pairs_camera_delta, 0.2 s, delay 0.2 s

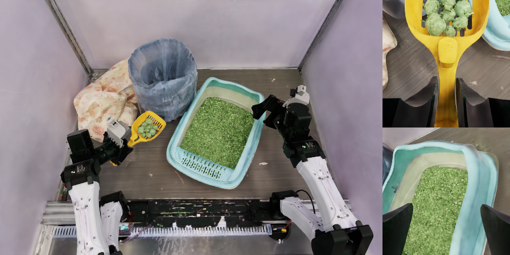R 275 -63 867, -10 -63 77, 89 28 35, 87. L -228 68 845, 53 -35 77, 77 58 -26, 21. Camera 978, 0 -49 -87

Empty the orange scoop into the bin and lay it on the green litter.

R: rotation rx=+0.1 ry=+0.1 rz=+0.1 | L: position x=+33 y=-88 z=-111 rotation rx=-1.5 ry=+3.2 rz=+2.6 grip=-21
